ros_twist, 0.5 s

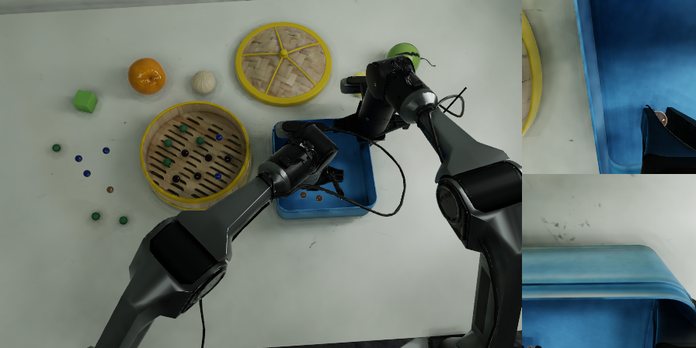R 423 -196 26, -8 -1 -100, -2 -100 1, 3. L 343 -57 26, 9 -1 -100, -13 -99 0, 13. Camera 56 34 855, 35 -1 -94, -7 -100 -1

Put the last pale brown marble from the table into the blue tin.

right_twist: {linear: {x: 0.000, y: 0.000, z: 0.000}, angular: {x: 0.00, y: 0.00, z: 0.00}}
right_gripper: {position: 0.000}
left_twist: {linear: {x: 0.001, y: -0.001, z: 0.000}, angular: {x: 0.00, y: -0.01, z: 0.00}}
left_gripper: {position: 0.028}
